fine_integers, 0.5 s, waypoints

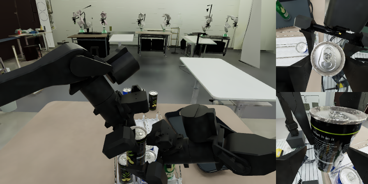R 197 12 211, 23 90 -37, 97 -25 0, 86. L 203 10 258, -1 -52 -86, -100 -3 3, 48. Camera -91 12 552, 88 -1 -47, 0 -100 2
19710,1202,21080,-17021,-13117,-11497,8600,20255,1031,25796,19422,-18726,5120,4801

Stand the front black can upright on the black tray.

19760,1195,21042,-17032,-13121,-11488,1001,20227,1041,25762,19392,-18788,5149,662
